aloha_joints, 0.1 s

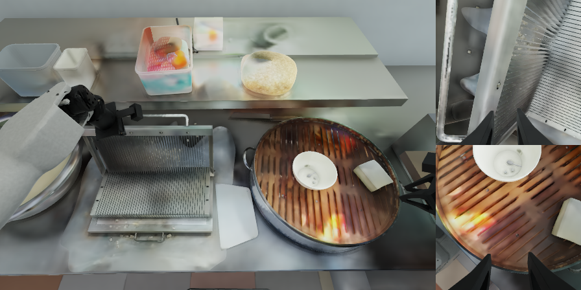R joints -24 -108 59 122 -65 -19 20, 379 -437 314, 36 36 -86, 70 -71 -1, 35. L joints 22 57 -25 -102 -24 37 74, 592 371 306, 33 -8 -94, -92 -26 -30, 22. Torso joints -135. Base. Camera 161 59 849, 57 0 -82, 1 -100 0
[0.381, 0.993, -0.430, -1.785, -0.415, 0.652, 1.287, 0.24, -0.415, -1.882, 1.034, 2.126, -1.133, -0.327, 0.349, 0.39, -0.135, 0.000, 0.000, 0.000]

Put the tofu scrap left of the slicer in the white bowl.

[0.275, 1.009, -0.348, -1.802, -0.360, 0.677, 1.229, 0.23, -0.415, -1.882, 1.034, 2.126, -1.133, -0.327, 0.349, 0.39, -0.135, 0.000, 0.000, 0.000]
